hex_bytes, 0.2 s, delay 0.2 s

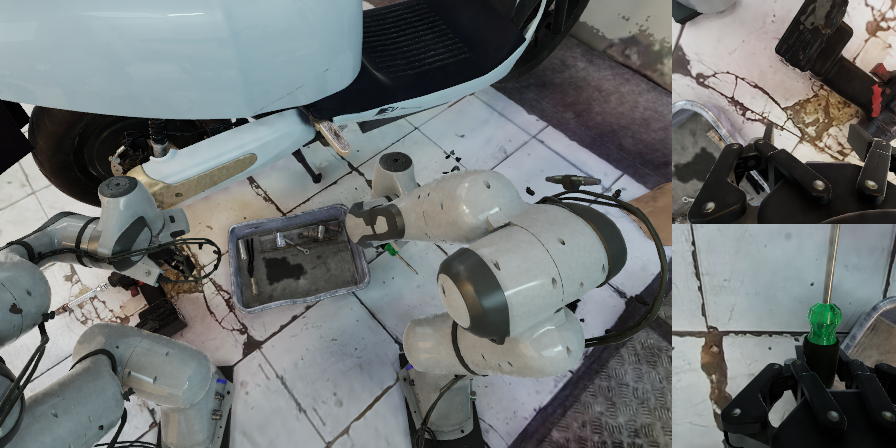R 126 1002 532, 1 100 -2, -78 -1 -63, 37. L -423 964 425, -3 100 -8, -93 0 36, 84. Camera 1113, 0 86 51, 100 0 0

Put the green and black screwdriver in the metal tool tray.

7769167EF7FF7FB6B2FFE8458978318178176A0000
